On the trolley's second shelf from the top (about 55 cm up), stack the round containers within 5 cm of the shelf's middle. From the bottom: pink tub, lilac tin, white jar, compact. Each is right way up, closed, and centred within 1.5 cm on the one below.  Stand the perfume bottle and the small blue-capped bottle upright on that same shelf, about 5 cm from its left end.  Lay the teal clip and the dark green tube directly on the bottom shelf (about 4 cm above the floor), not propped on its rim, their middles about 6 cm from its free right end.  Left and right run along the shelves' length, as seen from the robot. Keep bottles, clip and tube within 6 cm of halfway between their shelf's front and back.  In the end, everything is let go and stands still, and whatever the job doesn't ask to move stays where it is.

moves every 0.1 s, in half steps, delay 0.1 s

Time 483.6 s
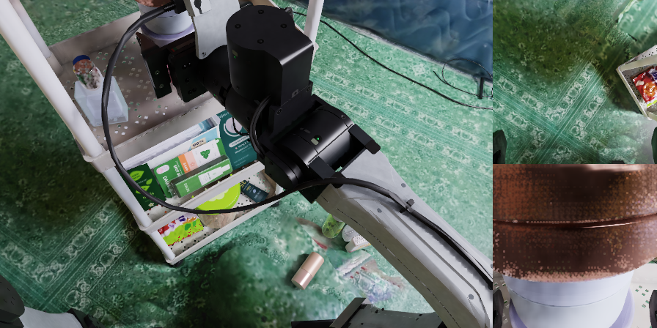C560 R480575345440508580580501560097 L392616325499589545600498506098

R571488407
R575498398496504496500
R577500398496504498500
R575494406498506500500
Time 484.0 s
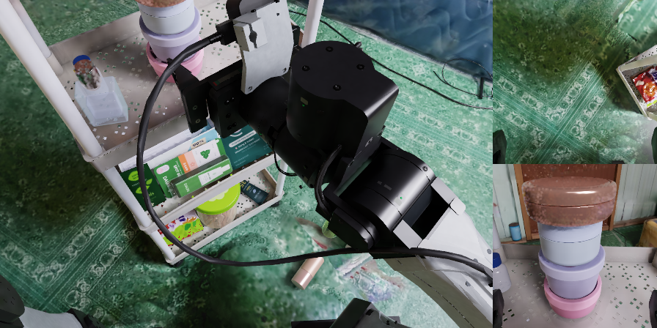C560 R492570328440507580580501560097 L392616325499589545600498506098

R566502423498506500500
R555508441496506498500
R528520467494504496500
R505524486494500494500
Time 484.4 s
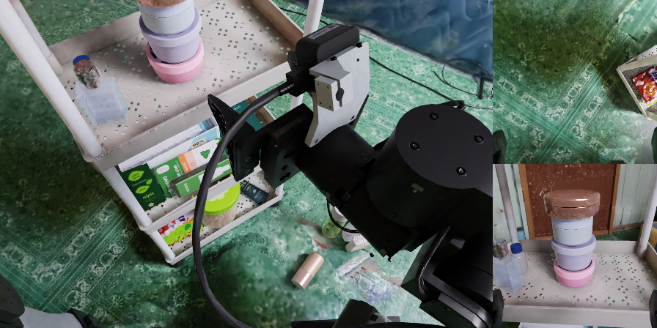C560 R503566312439503579580502561097 L392616325499589545600498506098

R494526500494500492500
R492528506492502492500
R492528506494502492500
R494526506494502492500
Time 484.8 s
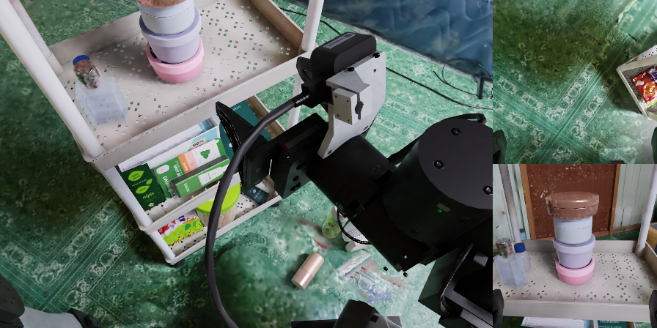C560 R504565310439503579579502561097 L392616325499589545600498506098

R494526506494502492500
R494526506494500492500
R494526506494500492500
R492524506494500494500
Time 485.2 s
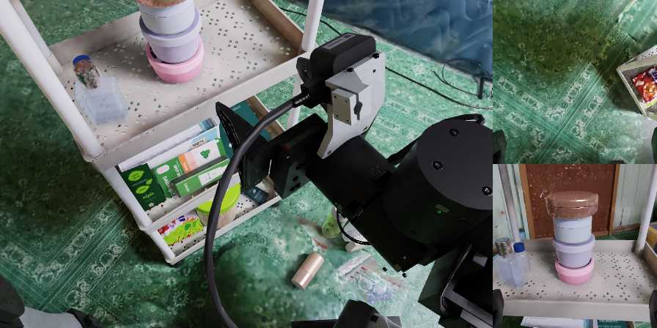C560 R504566310439503580580502561097 L392616325499589545600498506098

R492524504494500494500
R492526506494500492500
R492526506494500492500
R492526506494500492500
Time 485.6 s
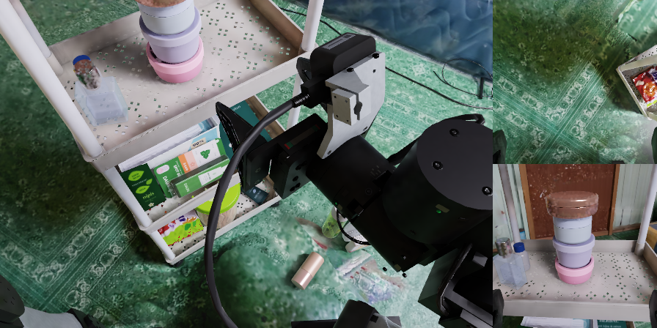C560 R504566310439503580580502561097 L392616325499589545600498506098

R492524506494500494500
R494526506494500492500
R494526506494500492500
R492524506494500494500
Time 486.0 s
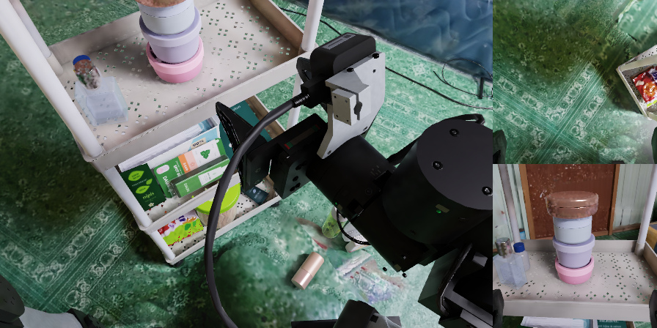C560 R504566310439503580580502561097 L392616325499589545600498506098

R492524504494500494500
R492526504494500492500
R492526506494500492500
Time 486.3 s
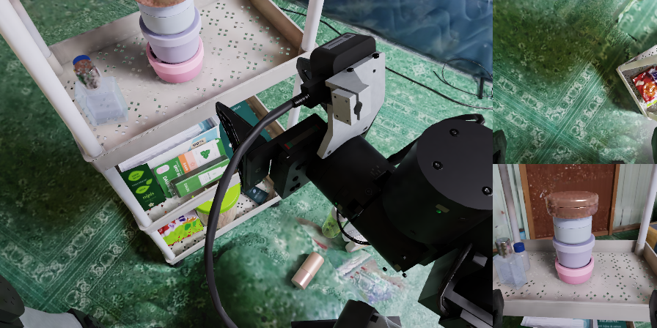C560 R504566310439503580580502561097 L392616325499589545600498506098

R492524506494500494500
R492526506494500494500
R492526506494500492500
R492526506494500492500
R494524506494500494500
R494524506494500494500
R492524504494500494500
R492524504494500494500
R494524506494500494500
R494524506494500494500
R492524504494500494500
R492524504494500494500
R494524506494500494500
R494524506494500494500
R492524506494500494500
R492524504494500494500
done
